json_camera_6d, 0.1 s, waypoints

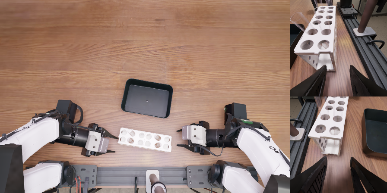R 119 140 706, -83 11 54, 3 -97 24, 43. L -108 161 706, 86 29 43, -19 95 -27, 42. Camera 785, 1 -28 -96
{"right": {"position": [0.119, 0.140, 0.706], "rotation": [-0.554, -0.217, -0.803, 0.031, -0.970, 0.241], "gripper": 0.043}, "left": {"position": [-0.108, 0.161, 0.706], "rotation": [0.480, -0.151, -0.864, -0.185, 0.945, -0.269], "gripper": 0.042}}

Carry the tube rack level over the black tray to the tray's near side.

{"right": {"position": [0.122, 0.144, 0.703], "rotation": [-0.566, -0.242, -0.788, 0.020, -0.960, 0.281], "gripper": 0.043}, "left": {"position": [-0.111, 0.157, 0.704], "rotation": [0.481, -0.176, -0.859, -0.175, 0.940, -0.291], "gripper": 0.043}}
